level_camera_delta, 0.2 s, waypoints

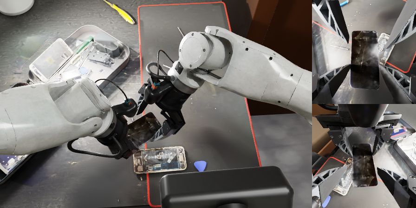R -18 804 428, -51 82 -26, -46 0 89, 79. L -78 829 398, 29 94 18, 55 -1 -83, 70. Camera 910, 0 86 52, 100 0 0

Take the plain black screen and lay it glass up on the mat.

R500500500500500500501 L500501501500507500490
